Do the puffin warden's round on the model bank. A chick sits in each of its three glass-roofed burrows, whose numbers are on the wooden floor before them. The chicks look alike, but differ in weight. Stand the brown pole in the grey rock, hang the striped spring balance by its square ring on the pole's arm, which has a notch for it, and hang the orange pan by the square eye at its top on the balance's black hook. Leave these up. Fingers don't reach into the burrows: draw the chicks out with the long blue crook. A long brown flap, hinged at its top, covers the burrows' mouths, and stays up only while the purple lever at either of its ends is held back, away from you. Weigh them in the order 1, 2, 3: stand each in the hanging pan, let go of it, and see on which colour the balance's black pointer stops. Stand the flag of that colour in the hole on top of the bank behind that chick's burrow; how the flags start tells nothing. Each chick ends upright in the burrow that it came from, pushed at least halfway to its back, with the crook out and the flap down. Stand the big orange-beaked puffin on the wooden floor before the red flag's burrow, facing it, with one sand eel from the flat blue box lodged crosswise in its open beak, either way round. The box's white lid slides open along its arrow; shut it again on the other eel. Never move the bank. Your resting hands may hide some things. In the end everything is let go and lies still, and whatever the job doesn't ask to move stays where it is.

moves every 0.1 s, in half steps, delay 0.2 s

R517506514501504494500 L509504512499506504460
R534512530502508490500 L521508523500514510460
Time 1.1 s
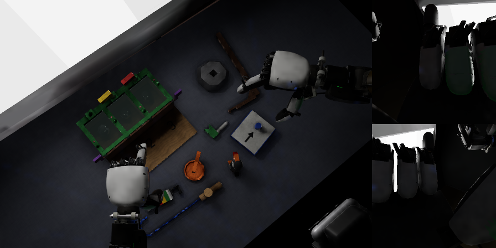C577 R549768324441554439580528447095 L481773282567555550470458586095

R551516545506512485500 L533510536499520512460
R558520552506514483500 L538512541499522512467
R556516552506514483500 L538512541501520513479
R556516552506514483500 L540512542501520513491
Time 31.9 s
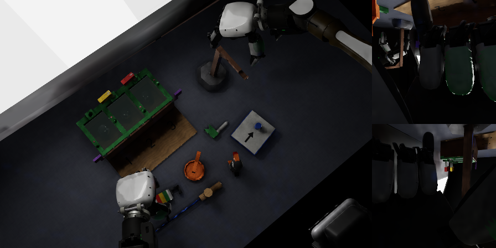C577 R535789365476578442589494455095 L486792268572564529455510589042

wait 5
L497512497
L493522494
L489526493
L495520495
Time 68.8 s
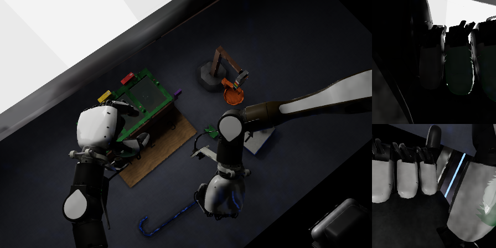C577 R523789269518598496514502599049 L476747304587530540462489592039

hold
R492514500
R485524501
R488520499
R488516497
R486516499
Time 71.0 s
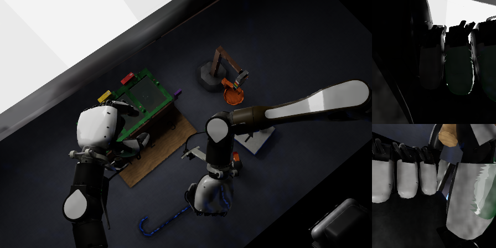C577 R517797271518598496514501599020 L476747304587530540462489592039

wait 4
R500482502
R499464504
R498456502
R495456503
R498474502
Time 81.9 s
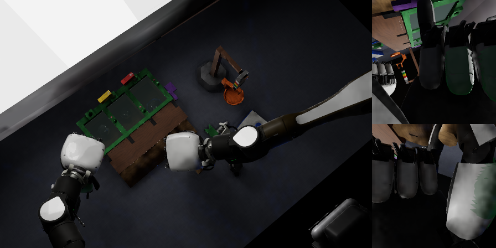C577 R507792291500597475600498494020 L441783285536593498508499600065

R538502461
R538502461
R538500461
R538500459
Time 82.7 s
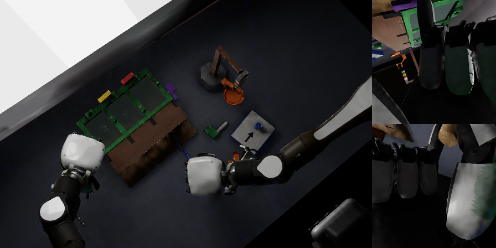C577 R520792277500597475600498494020 L441783285536593498508499600065

R522502476
R513502487
R508500494
R492500508
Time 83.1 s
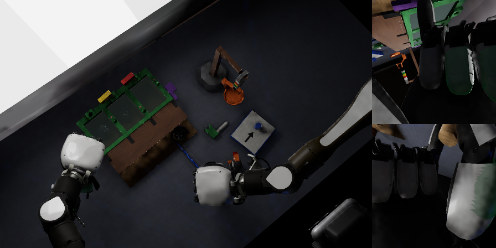C577 R524792273500597475600498495020 L441783285536593498508499600065

R481498520
R481498522
R481498522
R484500517
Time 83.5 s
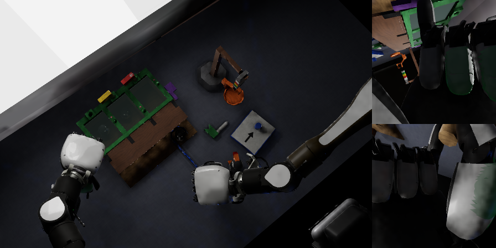C577 R522792275501597475600498495020 L441783285536593498508499600065

R486500515
R487500513
R490500508
R490500508
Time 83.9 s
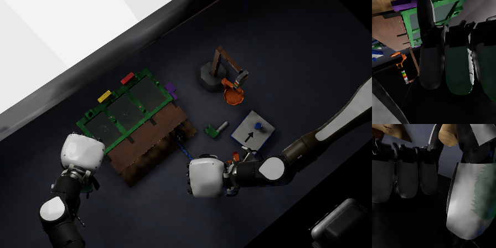C577 R519792278501597476600498494020 L441783285536593498508499600065

R492498508
R490498510
R494500507
R497500503
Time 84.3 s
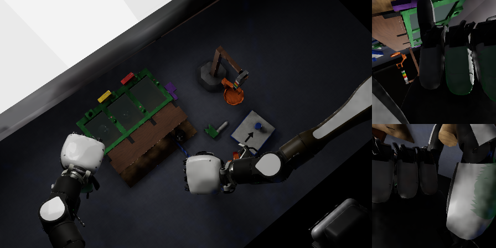C577 R517791280501597476600498495020 L441783285536593498508499600065

hold
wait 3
R487500487
R473498475
R461498462
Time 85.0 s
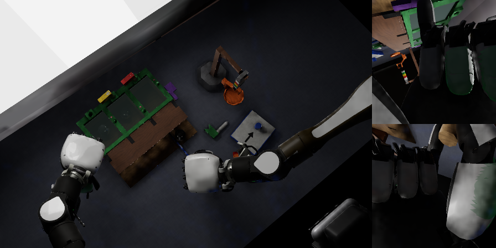C577 R517791280501597476600498494020 L441783285536593498508499600065

R458496458
R470498469
R476500472500498502490
R481504477503500503490
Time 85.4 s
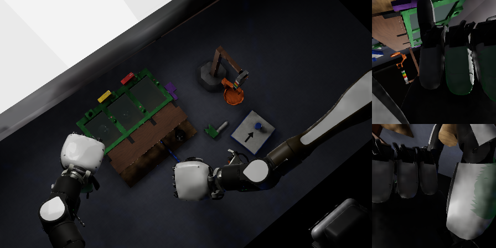C577 R510791274501597475600498495020 L441783285536593498508499600065

R482504480
R485504478503498503490
R491504486
R492502490503500503490
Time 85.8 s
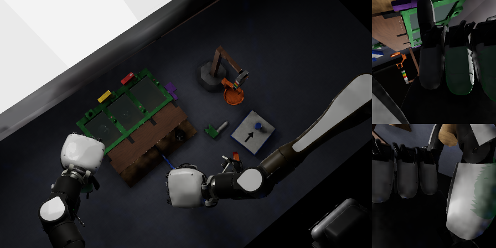C577 R507791271499597477600500495020 L441783285536593498508499600065

R492502490503502503490
R490504490505500503490
R491504486505498505490
R493504486
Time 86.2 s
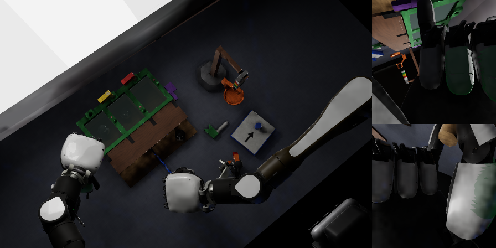C577 R504791269497598480600502494020 L441783285536593498508499600065

R497504493
hold
hold
hold
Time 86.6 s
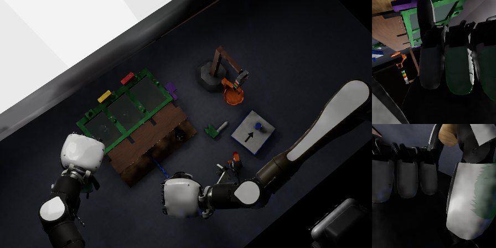C577 R504792267496598480600504496020 L441783285536593498508499600065

hold
R491492512502502500490
R480482526
R469476538503502503490
R462476543505500505490
R461484544
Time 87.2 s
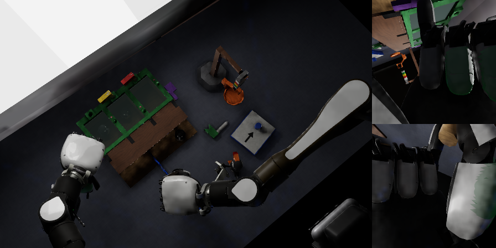C577 R501790271495598482600504495020 L441783285536593498508499600065

R461488544
R461492544
R459496544
R462498539
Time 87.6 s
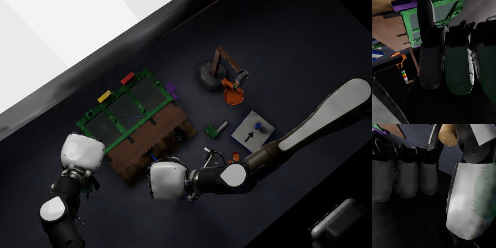C577 R494787280494599484600506495020 L441783285536593498508499600065

R465498537
R471496526
R478496517
R488498506
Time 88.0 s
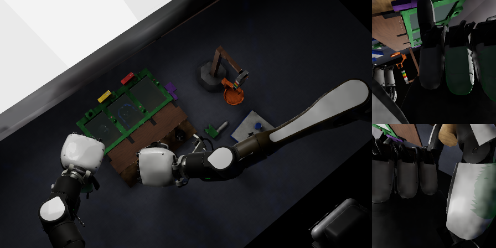C577 R488787287494599485600505495020 L441783285536593498508499600065

R494498499
R497504497496500499490
R496508499493500496490
R498514502492500492490
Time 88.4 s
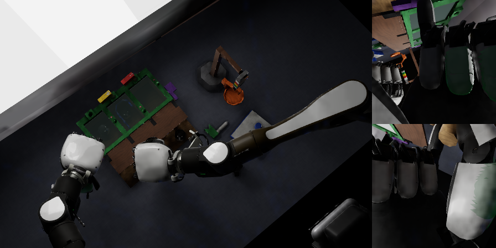C577 R486788288494598484600505495020 L441783285536593498508499600065

R498516502488500491490
R494512499487500493490
R494508499491502496490
R495504497492502498490
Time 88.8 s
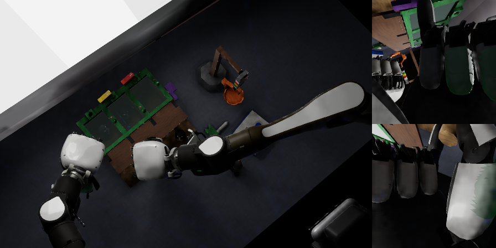C577 R486791289500598478600499495020 L441783285536593498508499600065

R497502497
hold
hold
R509500488
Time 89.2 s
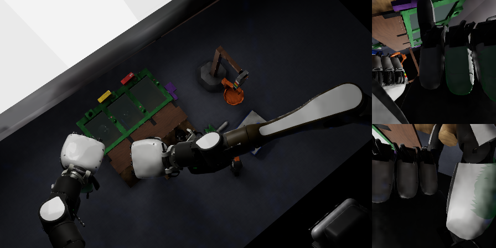C577 R486792289500597475600498494020 L441783285536593498508499600065

R521500478
R530500468
R533502464
R535502465
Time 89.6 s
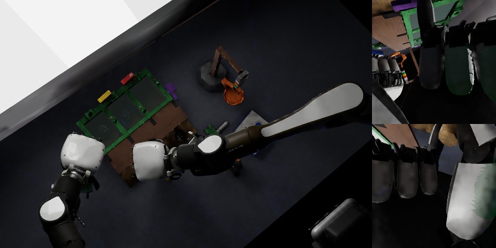C577 R488791285500597474600499494020 L441783285536593498508499600065

R535500465
R535500463
R535500463
R536500461
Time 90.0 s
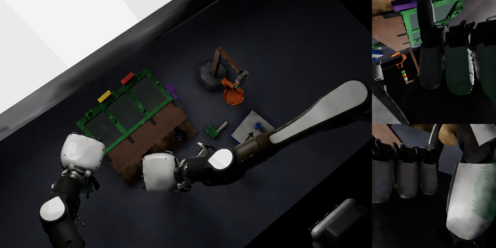C577 R494791278500597474600499494020 L441783285536593498508499600065

R535500463
R536500461
R535500463
R536500461
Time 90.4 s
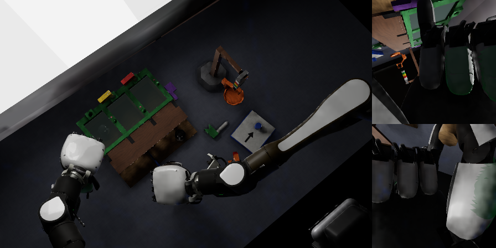C577 R500791271500597475600499494020 L441783285536593498508499600065

R536500461
R534498460
R532498460
R526500467
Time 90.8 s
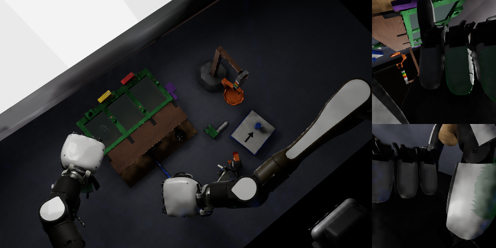C577 R506792264500597475600498494020 L441783285536593498508499600065

R520500476
R512500484
R506498491
R491498512
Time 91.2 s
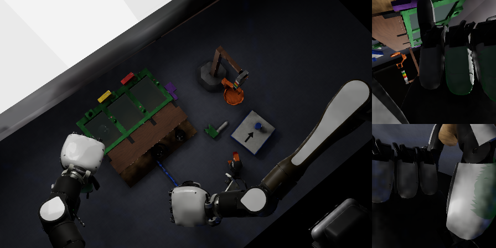C577 R510792261500597475600498494020 L441783285536593498508499600065

R477498528
R469498538
R467496544
R474496533
